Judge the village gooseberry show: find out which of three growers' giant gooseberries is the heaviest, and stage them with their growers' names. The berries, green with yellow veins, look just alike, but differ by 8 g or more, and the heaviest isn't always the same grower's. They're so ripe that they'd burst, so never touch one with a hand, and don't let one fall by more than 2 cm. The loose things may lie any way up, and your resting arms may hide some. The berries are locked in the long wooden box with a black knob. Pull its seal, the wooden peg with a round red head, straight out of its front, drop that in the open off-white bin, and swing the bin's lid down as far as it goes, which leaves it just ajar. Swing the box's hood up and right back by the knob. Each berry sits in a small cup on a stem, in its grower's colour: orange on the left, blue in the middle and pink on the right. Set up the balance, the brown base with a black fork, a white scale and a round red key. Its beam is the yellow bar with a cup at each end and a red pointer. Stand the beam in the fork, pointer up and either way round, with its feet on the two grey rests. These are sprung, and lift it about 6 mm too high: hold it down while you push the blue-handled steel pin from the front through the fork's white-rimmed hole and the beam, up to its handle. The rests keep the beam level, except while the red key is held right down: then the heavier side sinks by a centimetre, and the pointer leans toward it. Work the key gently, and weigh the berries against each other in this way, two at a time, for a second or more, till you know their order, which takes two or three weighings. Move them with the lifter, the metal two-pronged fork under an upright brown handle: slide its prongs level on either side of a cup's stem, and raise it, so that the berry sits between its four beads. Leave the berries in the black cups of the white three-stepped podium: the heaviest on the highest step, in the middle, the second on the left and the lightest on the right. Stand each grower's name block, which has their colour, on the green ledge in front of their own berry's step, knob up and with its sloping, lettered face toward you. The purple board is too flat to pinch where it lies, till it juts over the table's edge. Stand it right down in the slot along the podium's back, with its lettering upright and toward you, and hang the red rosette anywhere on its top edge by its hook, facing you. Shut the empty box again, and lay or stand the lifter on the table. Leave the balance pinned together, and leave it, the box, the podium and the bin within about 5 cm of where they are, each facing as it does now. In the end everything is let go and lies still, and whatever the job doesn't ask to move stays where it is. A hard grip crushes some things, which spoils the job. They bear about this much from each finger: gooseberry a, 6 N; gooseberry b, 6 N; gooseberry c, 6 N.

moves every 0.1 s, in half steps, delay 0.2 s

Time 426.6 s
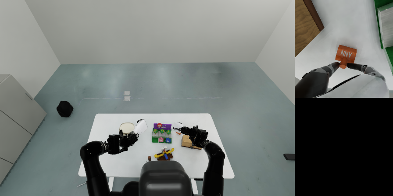C546 R563781415532592522414519548014e589697329 L480744401485585551586486549024e422673325

R500500500500500500490
R500492500
R500484500
R500468500
R500456500
R499460502
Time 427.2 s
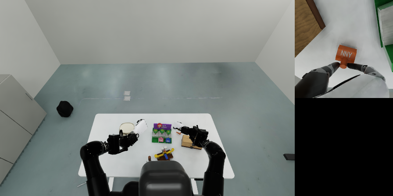C546 R563779415533592522414519548014e590696328 L480744401485585551586486549024e422673325

R500472500
R498486499
R498494499
hold
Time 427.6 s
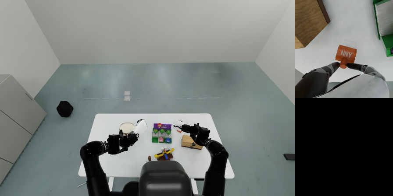C546 R563772415533592522414519548014e591692328 L480744401485585551586486549024e421674325

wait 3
L486480515503488483500e483508494
L445444544513466452500e450524481
L419442549514460447500e442528476
L438480525504478474500e464516485
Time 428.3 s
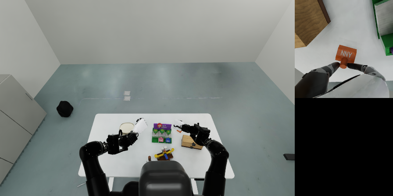C546 R563772415533592522414519548014e591691328 L478736406494584554577469556024e419675324

L478502505500494496500
L497504498
L499504497
hold
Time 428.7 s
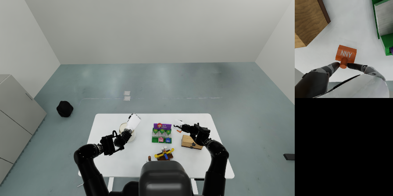C546 R563772415533592522414519548014e591691328 L470733409498583556567460562024e413677322

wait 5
R500486500
R499474497
R495442492
R494420487500496500490
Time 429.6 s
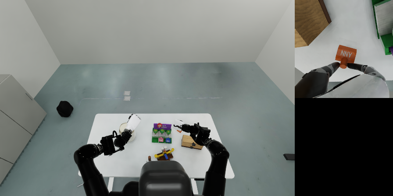C546 R563770414533592522414519548014e592688327 L470734409498583555567460562024e413677322

R487400483502494501490
R487394476503494499490
R479392466504490500490
R477394460503490502490
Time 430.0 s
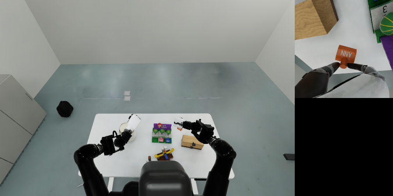C546 R560752409532592522413520544014e596679322 L470734409498583555567460562024e413677322

R473402453502488501490
R468404450502486501490
R459412444502484501490
R453418443503482502490
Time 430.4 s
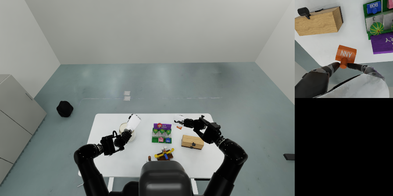C546 R554732399529592525409519536014e600668315 L470734409498583555567460562024e413677322

R448442451502480501490e495460474
R445462464503480499490e485466486
R449476469502482497490
R441498478501480498490
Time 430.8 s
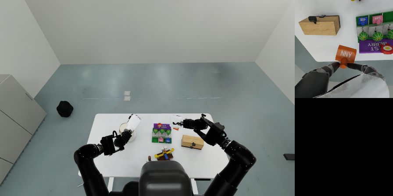C546 R544720389525592530405517524014e601661310 L470734409498583555567460562024e413677322

R435516488500478500490
R438524490500480500490
R446532504500486500490e463498526
R449544514500486500490e457502532
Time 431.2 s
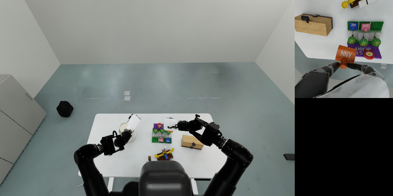C546 R531721385520592533402518511014e596659313 L470734409498583555567460562024e413677322

R452552517499486497490
R458558519499490497490
R462562519501492498490
R465564519501490498490
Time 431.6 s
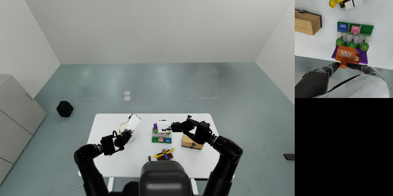C546 R521730388517592535402518501014e589662319 L470734409498583555567460562024e413677322

R478542512498494499490
R483544513498496499490
R477556519500494500490
R473570517498494499490
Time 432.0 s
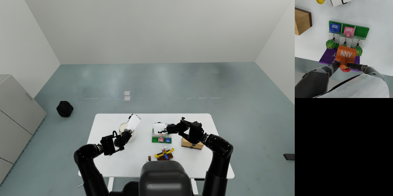C546 R516740390516592536402518496014e583667324 L470734409498583555567460562024e413677322

R484546511
R487546511501496498490
R483558516e471532517
R484572511500496500490
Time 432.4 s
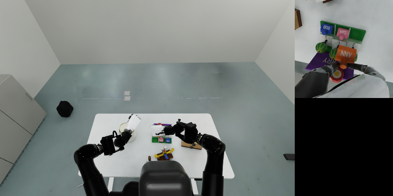C546 R511750393515592537402519493014e578674329 L470734409498583555567460562024e413677322

R489548507
R494540506
R493538507
R494540506498498499490
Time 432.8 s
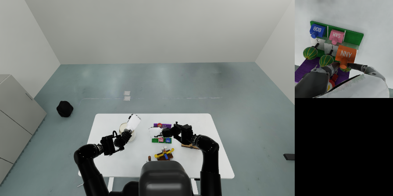C546 R509761394514592537402518491014e574680331 L470734409498583555567460562024e413677322

R496532507
R499526506
R498520503
R498518503
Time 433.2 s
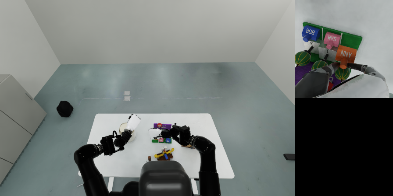C546 R508768395514592536402519490014e572684332 L470734409498583555567460562024e413677322

R500516504
R500516504
R500516504
R500514504
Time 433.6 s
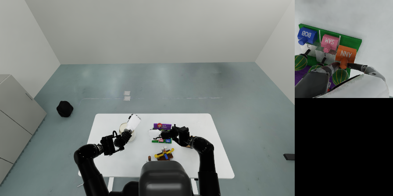C546 R507771395514592536402519490014e571686333 L470734409498583555567460562024e413677322

R501508503
hold
hold
hold
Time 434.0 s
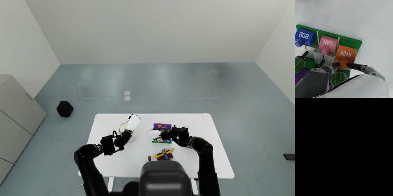C546 R507772395514592536402518490014e571688333 L470734409498583555567460562024e413677322

R501510503501498498490
R499518502
R499512502
R499510502
R501512503
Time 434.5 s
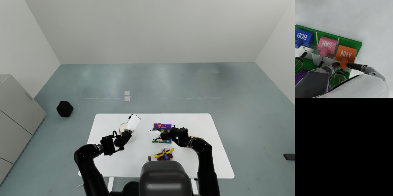C546 R507774395514592536402519489014e570689333 L470734409498583555567460562024e413677322

R502516501
R501516503
R499510502
R499506502
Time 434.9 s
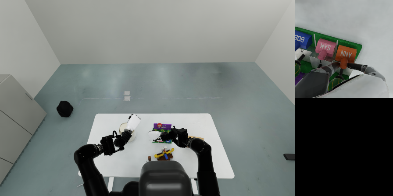C546 R507777395514592536402519489014e570691333 L470734409498583555567460562024e413677322

R501506503
R501506503501500503514
R501502503501500503512
R503502502500500500508
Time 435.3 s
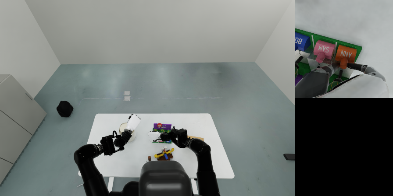C546 R507778395513592537402518489014e569692334 L470734409498583555567460562024e413677322

R503500502
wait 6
R498486496
R496474491
R492466486
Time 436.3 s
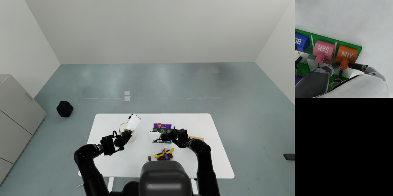C546 R508778396514592537402519489017e570691333 L470734409498583555567460562024e413677322

R491466485
R492478490
R496492495
R498500496
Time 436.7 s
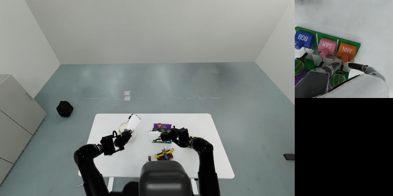C546 R507772394513592537402519489017e571687333 L470734409498583555567460562024e413677322

R498500496
R496500495
R496500495
hold
hold
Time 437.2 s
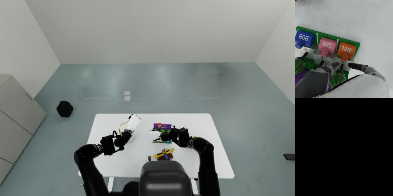C546 R507772393513592537402519489017e572687333 L470734409498583555567460562024e413677322

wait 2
R502498497497502505500e508504498
R509492489487506518500e535512496
R522480483477510533500e568524488
R542462488475516548500e596532477
R565442498478520555500e610536462
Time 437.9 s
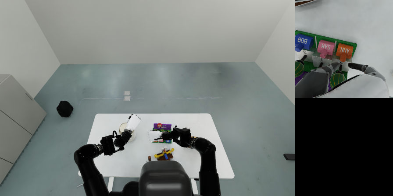C546 R507769391502596528400505491017e579689331 L470734409498583555567460562024e413677322

R590428506485520554500e614534448
R605418513495520551500e606528438
R611422514504520540500e592522434
R598436509507516528500e568514443
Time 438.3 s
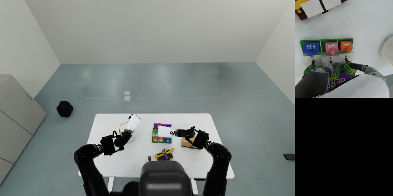C546 R521753391466592520407465505017e598695323 L470734409498583555567460562024e413677322

R566462503505508515500e539506463
R531488500503504507500e516502486
R509500501
R503504499
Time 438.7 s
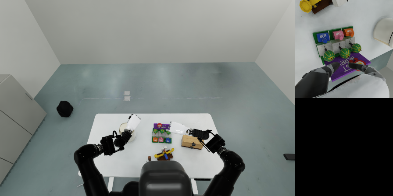C546 R535744393456586526413452509017e609697315 L470734409498583555567460562024e413677322

R501504498
R501504498
R501504498
hold
hold
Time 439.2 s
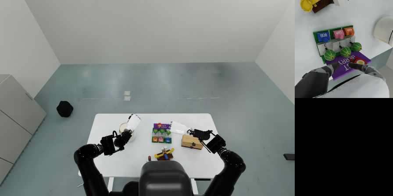C546 R535744392455586526413452510017e609697314 L470734409498583555567460562024e413677322

hold
hold
hold
hold
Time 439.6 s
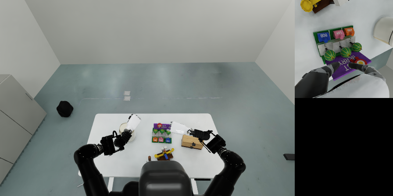C546 R535744392455586526413452510017e609697314 L470734409498583555567460562024e413677322

hold
hold
hold
hold
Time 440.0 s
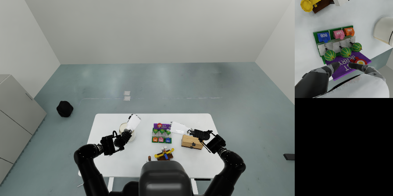C546 R535744392455586526413452510017e609697314 L470734409498583555567460562024e413677322

hold
hold
hold
hold
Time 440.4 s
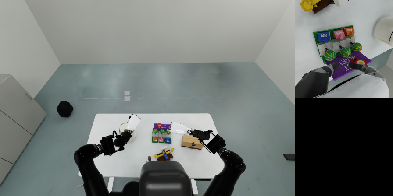C546 R535744392456586526413452510017e609697314 L470734409498583555567460562024e413677322

done
